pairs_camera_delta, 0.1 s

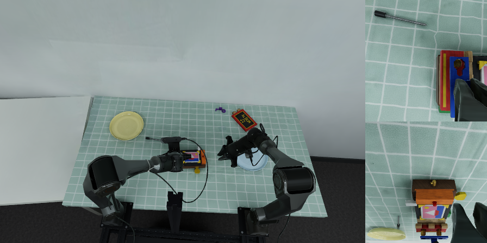R 179 165 988, -52 48 71, 5 84 -53, 15. L -39 154 987, -5 3 100, 100 -2 6, 9. Camera 1025, 3 -53 -85

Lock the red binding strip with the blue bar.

R: rotation rx=-0.1 ry=+0.0 rz=+0.1 grip=+1 | L: position x=+0 y=-2 z=+1 rotation rx=-0.5 ry=+0.4 rz=+0.2 grip=-9
